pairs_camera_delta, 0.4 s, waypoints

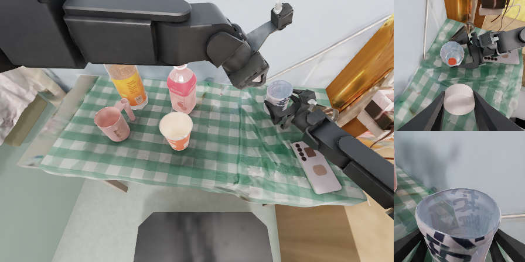R 251 -107 548, -48 -71 51, 83 -56 1, 70. L 135 -124 394, 67 17 73, 30 83 -47, 36. Base. Camera 521, 0 -50 -87

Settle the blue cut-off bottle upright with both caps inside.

R: position x=+4 y=+14 z=+4 rotation rx=+7.0 ry=+14.9 rz=-6.2 grip=-6 | L: position x=+11 y=+9 z=+25 grip=-6 | base forward=+0 left=+0 turn_left=+0.0
